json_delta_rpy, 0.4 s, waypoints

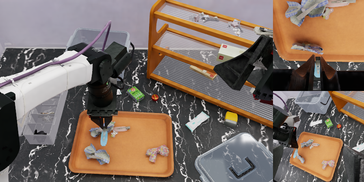R 261 -205 362, 88 43 -21, 28 -82 -49, 92. L 296 88 110, 16 0 -99, -1 -100 0, 7. Camera -115 -3 734, 65 0 -76, 1 -100 0

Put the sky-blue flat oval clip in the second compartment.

{"right": {"rotation": {"roll": 0.0, "pitch": -0.1, "yaw": 0.1}}, "left": {"position": {"x": 15.4, "y": 54.1, "z": 37.1}, "rotation": {"roll": -7.0, "pitch": -8.5, "yaw": -31.2}, "grip": 0.00}}
